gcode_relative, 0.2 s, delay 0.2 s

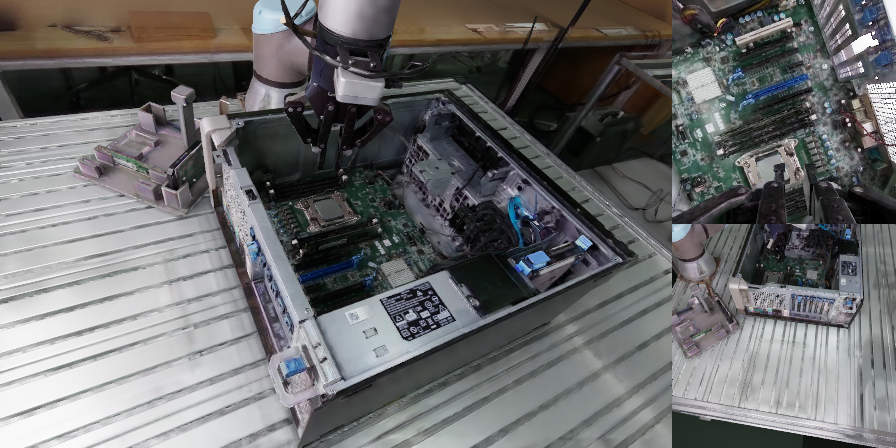R 376 -68 180, -1 0 -100, -33 -94 0, 17. Camera 717 -271 494, -55 39 -74, 42 90 16

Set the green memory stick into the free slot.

G91 G1 X-38.9 Y-39.1 Z1.5 A-0.1 B-0.1 C-17.5 S17.6
